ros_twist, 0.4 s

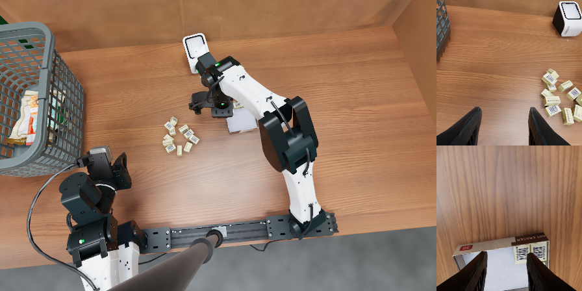R 394 -46 67, 7 1 -100, 100 -5 7, 33. L 225 264 176, 87 -3 -50, 2 -100 10, 40. Camera 20 -10 824, 32 -2 -95, -9 -100 -1

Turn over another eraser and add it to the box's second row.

right_twist: {linear: {x: -0.060, y: 0.097, z: 0.000}, angular: {x: 0.13, y: -0.09, z: -0.32}}
right_gripper: {position: 0.034}
left_twist: {linear: {x: 0.000, y: 0.001, z: 0.001}, angular: {x: 0.04, y: 0.00, z: 0.00}}
left_gripper: {position: 0.041}
